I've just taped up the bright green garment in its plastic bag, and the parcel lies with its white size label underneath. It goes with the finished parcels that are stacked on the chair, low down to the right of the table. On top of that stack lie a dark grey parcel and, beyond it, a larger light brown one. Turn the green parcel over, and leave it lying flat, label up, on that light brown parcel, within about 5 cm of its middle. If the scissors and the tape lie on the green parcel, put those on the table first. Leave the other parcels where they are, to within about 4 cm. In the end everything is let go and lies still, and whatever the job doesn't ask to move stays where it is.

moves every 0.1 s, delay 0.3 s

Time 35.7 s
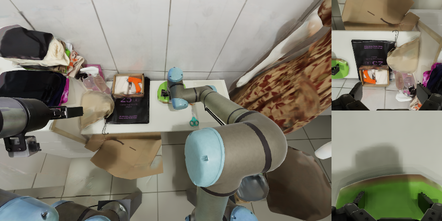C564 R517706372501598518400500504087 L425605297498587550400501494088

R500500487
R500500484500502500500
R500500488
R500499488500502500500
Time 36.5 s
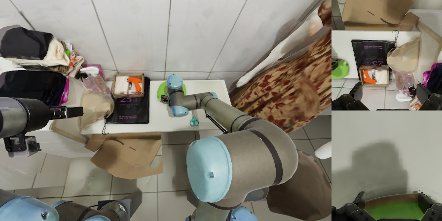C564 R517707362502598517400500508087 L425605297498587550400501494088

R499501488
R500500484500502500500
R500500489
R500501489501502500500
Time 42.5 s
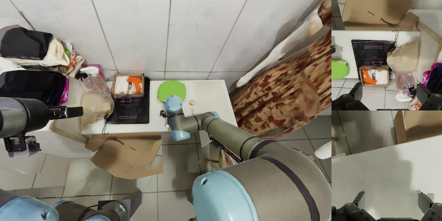C564 R516707338503598520401500515087 L425605297498587550400502494088

R501472540504494500500
R500482525503497499500
R501493510
hold
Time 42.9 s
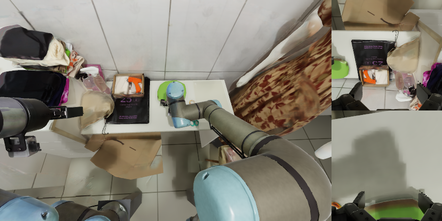C564 R516696353502597526400500508087 L425605297498587550400502494088

hold
hold
R499500508
R498501529501498501500
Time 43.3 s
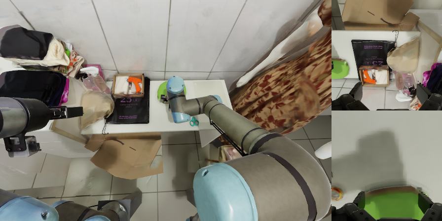C564 R516693358502596528400501506087 L425605297498587550400502494088

R497502558502496501500
R497505580504494500500
R498508591505494500500
R501513592505494500500
R504515584504495500500
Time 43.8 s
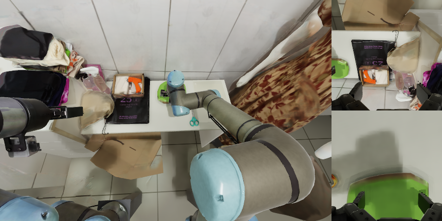C564 R515693371501595530400500503087 L425605297498587550400502494088

R504514567504495499500
R504510542503497500500
R502505518
R501501504
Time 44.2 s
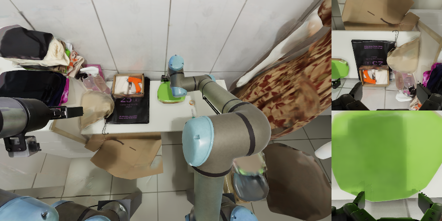C564 R516697403499593536400500496087 L425605297498587550400502494088

hold
hold
hold
R501505503
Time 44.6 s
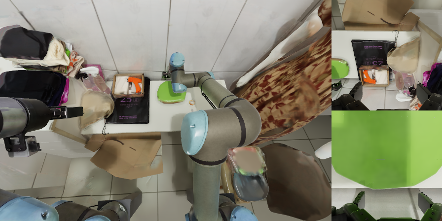C564 R516699411498593538400500494087 L425605297498587550400502494088

R502511505499500499500
R502513506
R502513505
R501514505
R501512505
R500511505
R500511505
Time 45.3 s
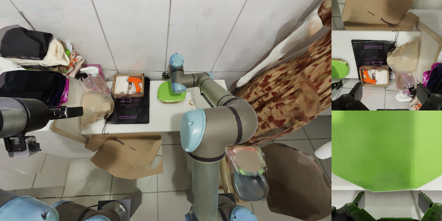C564 R517704412498593537400501494087 L425605297498587550400502494088

R500513505
R500512505
R501510503
R501508501
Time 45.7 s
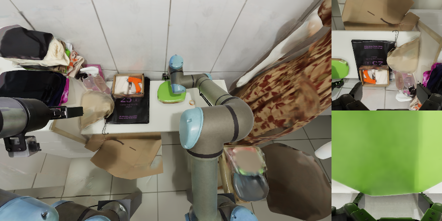C564 R517708414498593537400501494087 L425605297498587550400502494088

R501506494
R501505489
R501503485
R501499485498501500500
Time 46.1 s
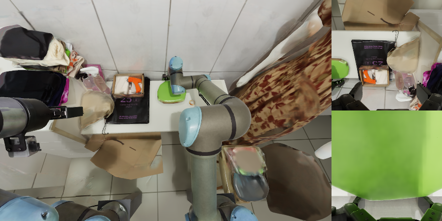C564 R517711415498593537400501494087 L425605297498587550400502494088

R501499484497502500500
R502498484497503500500
R501499483498503500500
R501499483497502500500
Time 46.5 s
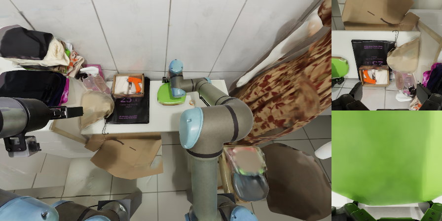C564 R517712410499594535400501495087 L425605297498587550400502494088

R501499483497502500500
R501499489
R501499488498502500500
R501499487498502500500
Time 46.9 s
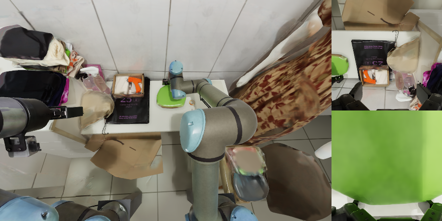C564 R518712404500595532400501498087 L425605297498587550400502494088

R502499483497502500500
R502499484497502500500
R501499483497502500500
R501499483497503500500
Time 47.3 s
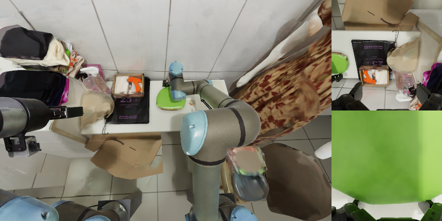C564 R518712399500596529400500500087 L425605297498587550400502494088

R501499483498503500500
R501499489
R501499488499501500500
R501499487498501500500
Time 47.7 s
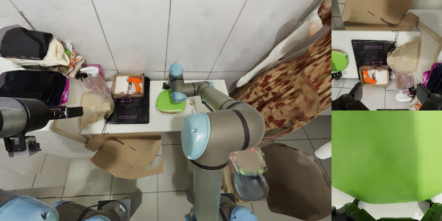C564 R519712393501597526400500503087 L425605297498587550400502494088

R501499483498502500500
R501499484498502500500
R501499484498502500500
R501499484498502500500
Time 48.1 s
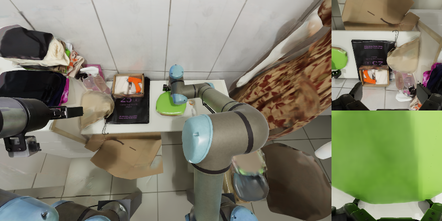C564 R519712388502597524400501505087 L425605297498587550400502494088

R501500483498502500500
R501500488
R501499488499502500500
R501499487
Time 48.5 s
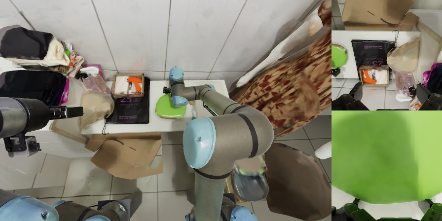C564 R520712382502598521400501507087 L425605297498587550400502494088

R501499483498502500500
R501499484498502500500
R501499484498503500500
R501499483498502500500
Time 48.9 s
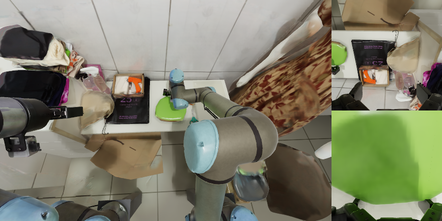C564 R520712377503598520400501509087 L425605297498587550400502494088

R502499483498502500500
R501499488
R501500489499502501500
R500500487
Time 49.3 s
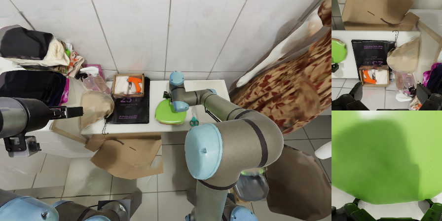C564 R521712372503598517401501512087 L425605297498587550400502494088

R501499484500502500500
R502499484500502500500
R501499484499503500500
R501499483
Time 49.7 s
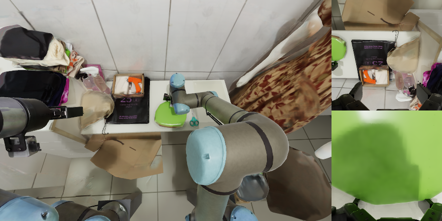C564 R521712367503599516401500514087 L425605297498587550400502494088

R501499484499502500500
R501499488
R501499489500502500500
R501499487
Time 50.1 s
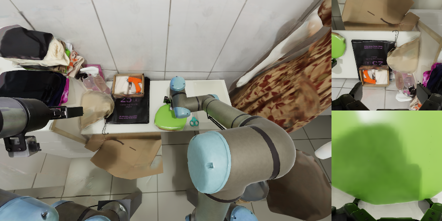C564 R522712361503599515401501517087 L425605297498587550400502494088

R501499484499502500500
R501499484499502500500
R501500484
R501500483500502500500
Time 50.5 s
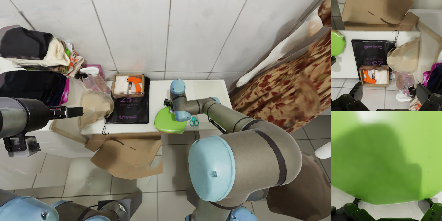C564 R522712356503599515402501519087 L425605297498587550400502494088

R502500484499502500500
R501499489
R501477496
R500454501500501500500
